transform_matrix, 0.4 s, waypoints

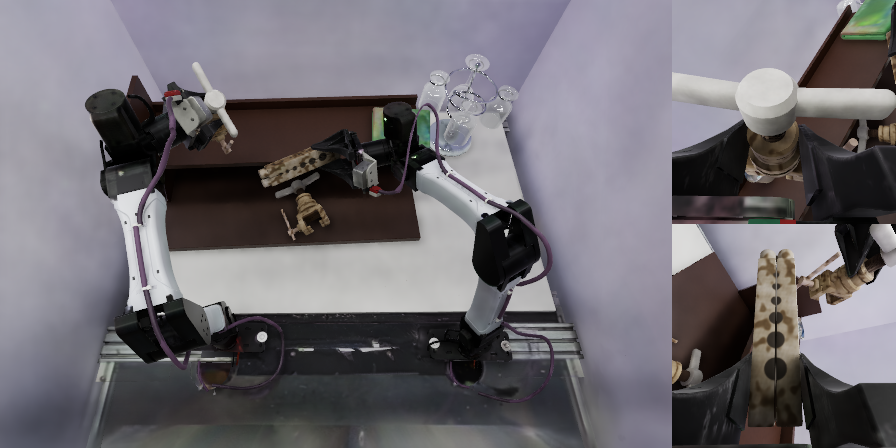R 349 81 302, -24 97 -8, 35 16 92, 44. L 365 288 425, 73 -68 -7, -59 -57 -56, 46. Camera -167 39 971, 46 0 -89, 3 -100 2
right matrix: -0.908 0.345 -0.239 0.349 -0.194 0.161 0.968 0.081 0.373 0.925 -0.080 0.302; gripper: 0.044
left matrix: -0.344 -0.594 0.727 0.365 -0.452 -0.574 -0.683 0.288 0.823 -0.564 -0.071 0.425; gripper: 0.046

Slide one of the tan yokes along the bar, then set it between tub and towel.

right gripper: 0.000
left matrix: -0.110 -0.688 0.717 0.460 -0.217 -0.687 -0.693 0.266 0.970 -0.232 -0.074 0.404; gripper: 0.000
